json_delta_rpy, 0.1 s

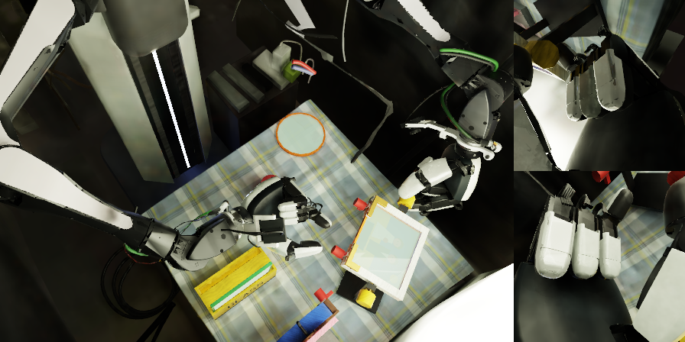R 506 -5 141, 80 34 -50, 46 -87 15, 34, tips 45 102 68, 46 42 74, 24 75 6, 38 73 -9, 50 73 -26. L 553 179 121, 20 -97 -11, 43 19 -88, 25, tips 38 -97 72, 39 -45 74, 23 -73 11, 38 -72 -3, 48 -73 -18. Camera 631 -245 924, -34 26 -90, 61 79 0

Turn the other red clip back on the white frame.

{"right": {"position": {"x": -9.4, "y": -4.1, "z": 2.8}, "grip": 0.41}, "left": {"position": {"x": -2.7, "y": -0.1, "z": 0.0}, "rotation": {"roll": 2.4, "pitch": -5.0, "yaw": -0.4}, "grip": 0.00}}
